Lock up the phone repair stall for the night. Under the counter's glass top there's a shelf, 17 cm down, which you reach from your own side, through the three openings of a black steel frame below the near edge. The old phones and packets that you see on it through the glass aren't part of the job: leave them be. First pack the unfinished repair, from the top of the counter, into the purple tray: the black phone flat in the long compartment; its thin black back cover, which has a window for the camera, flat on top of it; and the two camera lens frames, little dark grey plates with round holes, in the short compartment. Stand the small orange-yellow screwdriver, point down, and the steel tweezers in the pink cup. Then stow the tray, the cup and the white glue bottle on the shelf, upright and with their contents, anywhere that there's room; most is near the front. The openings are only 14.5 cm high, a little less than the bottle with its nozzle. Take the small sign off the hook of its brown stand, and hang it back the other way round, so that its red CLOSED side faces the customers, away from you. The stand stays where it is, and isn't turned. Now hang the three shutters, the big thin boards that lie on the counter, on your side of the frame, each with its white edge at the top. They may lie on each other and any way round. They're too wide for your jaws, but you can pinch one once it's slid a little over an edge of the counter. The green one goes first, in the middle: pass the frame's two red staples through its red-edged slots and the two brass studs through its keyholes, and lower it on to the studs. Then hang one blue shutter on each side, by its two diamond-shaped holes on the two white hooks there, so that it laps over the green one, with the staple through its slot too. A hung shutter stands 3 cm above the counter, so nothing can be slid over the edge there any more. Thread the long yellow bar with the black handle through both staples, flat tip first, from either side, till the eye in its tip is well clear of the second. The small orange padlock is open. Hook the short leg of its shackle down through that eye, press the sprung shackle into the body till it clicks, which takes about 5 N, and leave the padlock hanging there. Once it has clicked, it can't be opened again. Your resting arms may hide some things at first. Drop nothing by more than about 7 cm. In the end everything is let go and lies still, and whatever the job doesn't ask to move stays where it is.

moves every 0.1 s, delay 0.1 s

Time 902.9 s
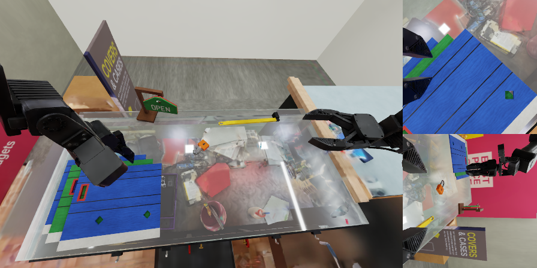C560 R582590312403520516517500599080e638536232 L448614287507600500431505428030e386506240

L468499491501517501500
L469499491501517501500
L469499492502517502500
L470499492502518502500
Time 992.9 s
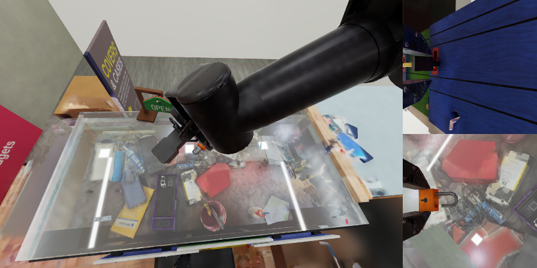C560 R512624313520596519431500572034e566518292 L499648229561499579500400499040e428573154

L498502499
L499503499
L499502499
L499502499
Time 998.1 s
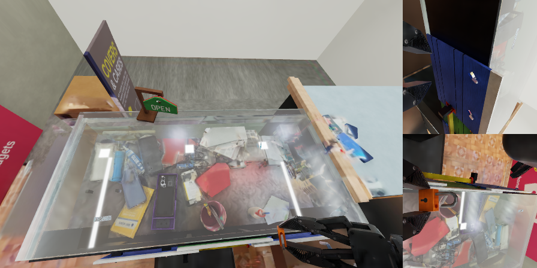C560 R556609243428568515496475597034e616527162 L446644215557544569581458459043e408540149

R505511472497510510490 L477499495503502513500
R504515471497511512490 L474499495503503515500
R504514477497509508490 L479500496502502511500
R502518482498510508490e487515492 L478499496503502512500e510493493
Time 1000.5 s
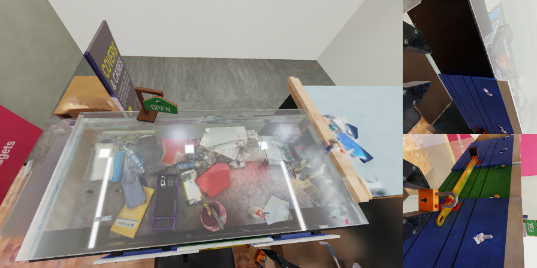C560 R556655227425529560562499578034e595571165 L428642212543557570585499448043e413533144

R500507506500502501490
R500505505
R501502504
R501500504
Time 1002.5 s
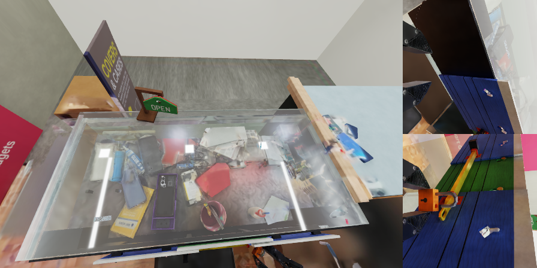C560 R556657230426527562565500576034e594575167 L427642212542557570586500448043e413533144

R501500509
R501500510
R501500510
R501499510e507501506
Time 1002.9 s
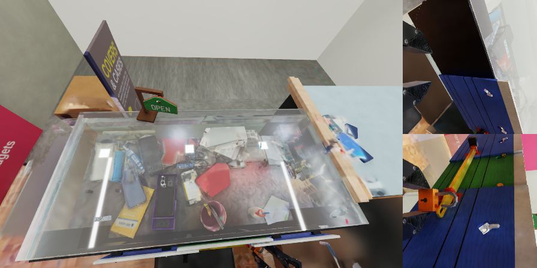C560 R556657232426527562564501576034e594575167 L427642212542557570586500448043e413533144

R502500507e506501505
R500500502
hold
hold
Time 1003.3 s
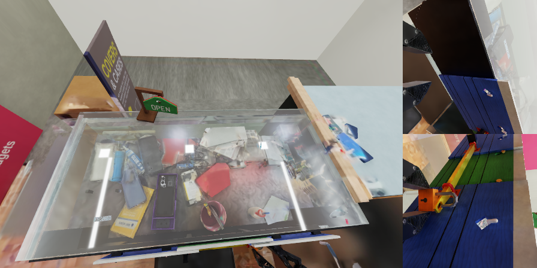C560 R556657234426527562565500576034e596575168 L427642212542557570586500448043e413533144

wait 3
R498502501
R496502501
R497505501
R500507501
R500507501
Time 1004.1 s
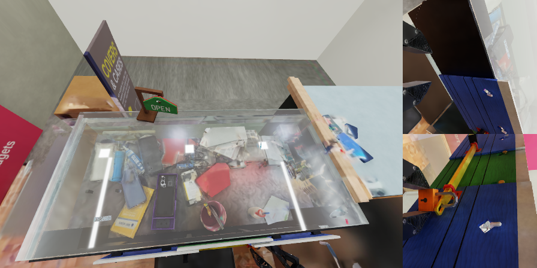C560 R555658234426527562564500576034e595576169 L427642212542557570586500448043e413533144

R499507501
R499505501
R500505501
R500506501
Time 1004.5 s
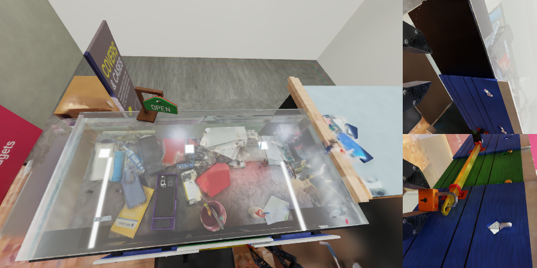C560 R555661234426527562564500576034e594579171 L427642212542557570586500448043e413533144

R499506501
R499503501
Re504501504
Re504500503
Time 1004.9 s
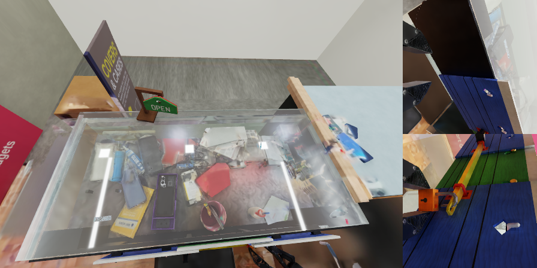C560 R555663234427527562565500576034e593581173 L427642212542557570586500448043e413533144

hold
hold
hold
R500500500500500500514
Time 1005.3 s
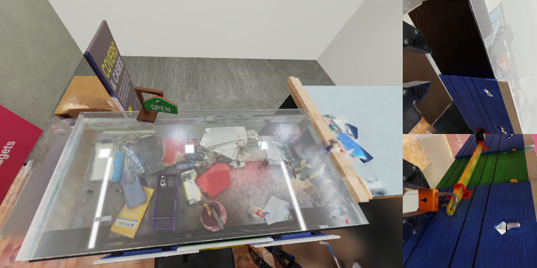C560 R555663234427527562565500576034e594580173 L427642212542557570586500448043e413533144

R500500500500500500505
hold
hold
hold
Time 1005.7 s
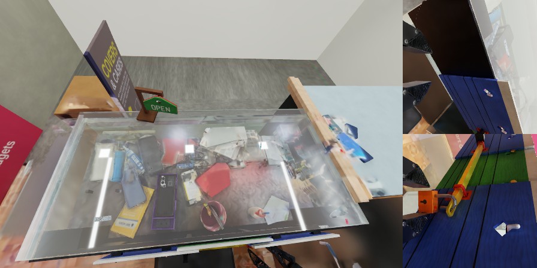C560 R555663234426527562564500577039e594580173 L427642212542557570586500448043e413533144

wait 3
R508497495500498500500
R515495488500497500500
R517494482498492502540
R514494479495487504540
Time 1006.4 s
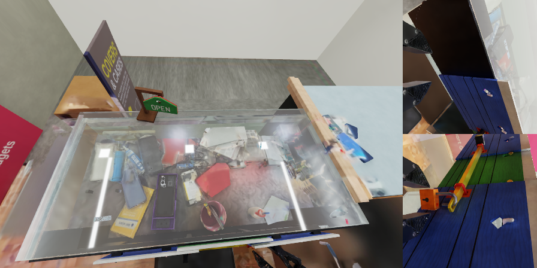C560 R560661231423526559561501579047e597580175 L427642212542557570586500448043e413533144

R506496484491492508531
R498498487487500512513
R491498487485502515500e499495492
R493498488485502514500e500493491
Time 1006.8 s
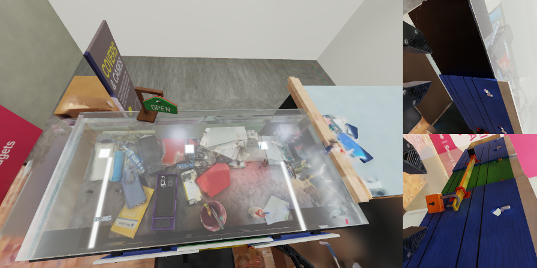C560 R563660227418523552557519580078e603578177 L427642212542557570586500448043e413533144

R496497495486504514500
R495497494486503514500
R494498495486502514500
R495498496486502514500
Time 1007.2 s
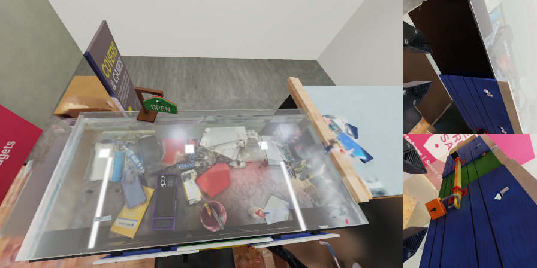C560 R562659225417517553554546570078e604575175 L427642212542557570586500448043e413533144

R496498499486502514500
R496497499485502514500
R496497501485502514500
R496498501486501514500
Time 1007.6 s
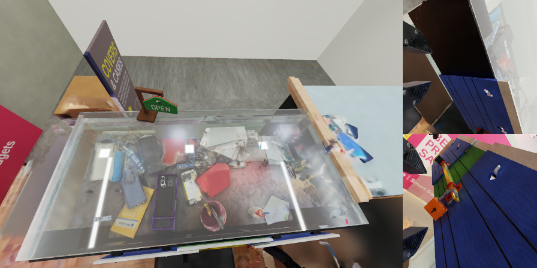C560 R561658226416511554544572554078e607573176 L427642212542557570586500448043e413533144

R495498502486501514500
R495498505486502513500
R495497505486502513500
R495497505486501514500
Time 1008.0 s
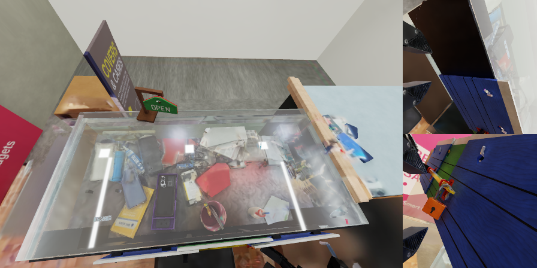C560 R560658227417507555532587538078e610572177 L427642212542557570586500448043e413533144

R495497506486501514500
R495497507486502513500
R496498503492501508500
R496498503492501507500
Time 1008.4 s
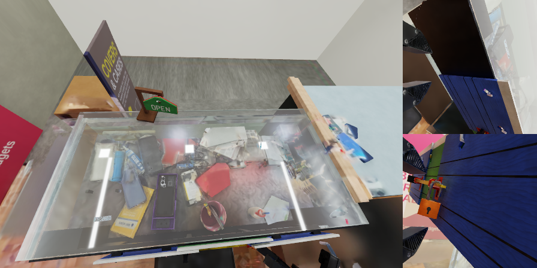C560 R558657230417503556517597519078e613571180 L427642212542557570586500448043e413533144

R495498504489502510500
R495498503491501508500
R496498503493501507500
R496498504491501508500
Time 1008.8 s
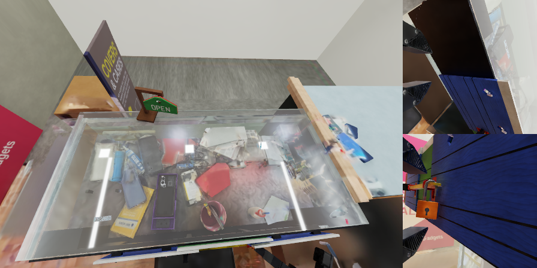C560 R557657231419501558506600506078e614571182 L427642212542557570586500448043e413533144

R497498502494501505500
R498499500
hold
hold
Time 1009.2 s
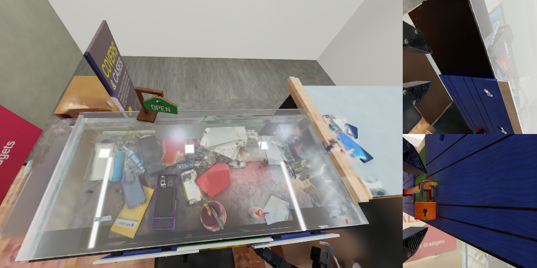C560 R557656232419501559501600500078e615571182 L427642212542557570586500448043e413533144

hold
R494499503
R488499507
R491498506
R492498505
R492500505
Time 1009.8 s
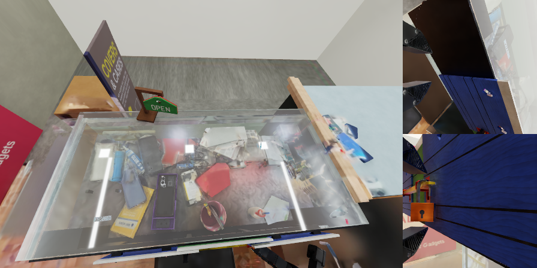C560 R554656234419501559501600500078e614571182 L427642212542557570586500448043e413533144

R491499506
R496499502501499501490
R500498498500499501490
R502498497500500500483
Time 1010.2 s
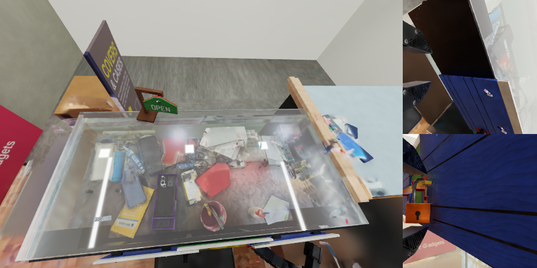C560 R552656236419500559500600500074e614572182 L427642212542557570586500448043e413533144

R503496497500500500488
R503495498500500500483
R504494499500500500488
R502496500500500500482
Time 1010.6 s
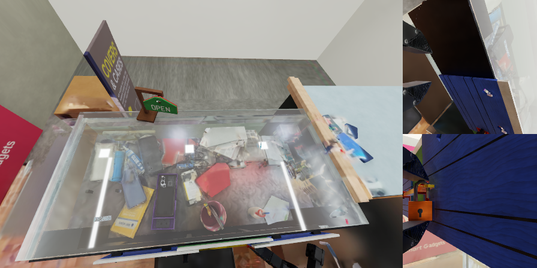C560 R552655235419500559500600500057e615571182 L427642212542557570586500448043e413533144

R502498500500500500487
R501499500500500500491
R501499500500500500493
R501500500500500500493
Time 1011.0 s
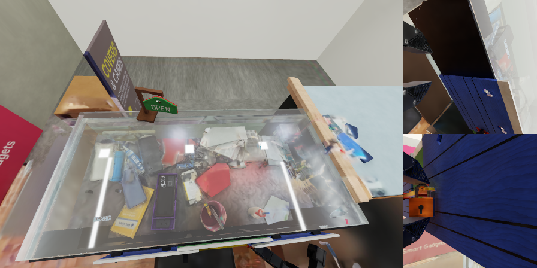C560 R553654234419500559500600500049e616570182 L427642212542557570586500448043e413533144

R501500501500500500493
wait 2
R500501501501500500514
R499501502501500500508
R506501495500500500515
R514500489500500500510
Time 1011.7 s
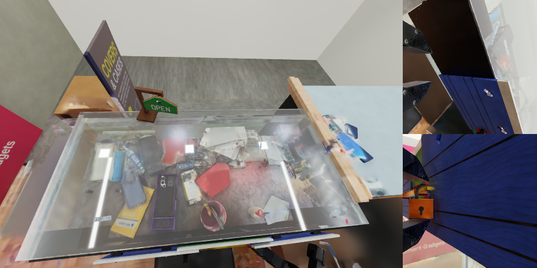C560 R553654235419500559500600500058e615570182 L427642212542557570586500448043e413533144

R520499482500500500507
R520498481
R517498483
R512498488
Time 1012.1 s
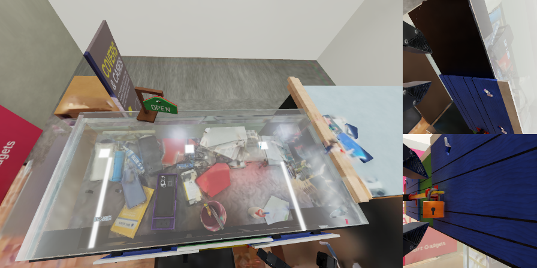C560 R560653228419499559499600500066e616568181 L427642212542557570586500448043e413533144

R510498490
R509498491
R508499492
R507499494
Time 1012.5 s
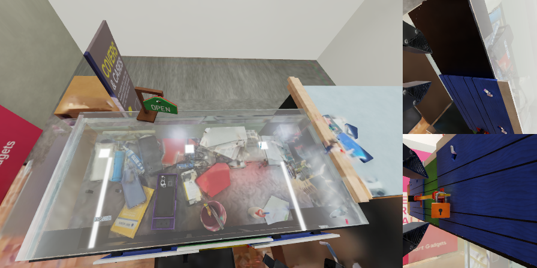C560 R563653224419500559500600500066e617567181 L427642212542557570586500448043e413533144

R506499495
R506499495
R506498494
R505499495
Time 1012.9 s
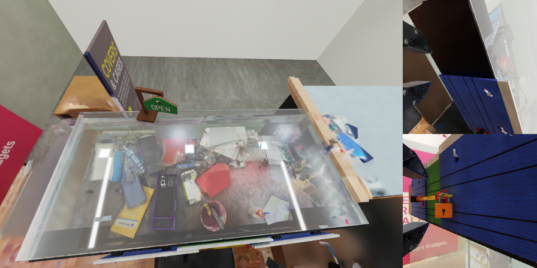C560 R565652222419500559500600500066e617567180 L427642212542557570586500448043e413533144

R503499498
R502499500
hold
hold
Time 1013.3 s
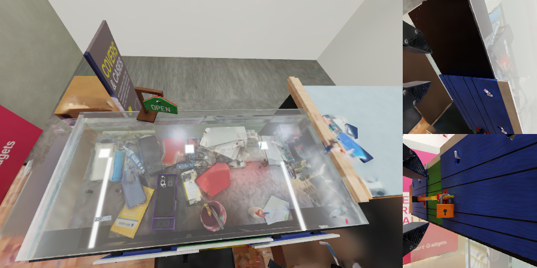C560 R566652221419500559500600500066e617566180 L427642212542557570586500448043e413533144

hold
hold
hold
hold
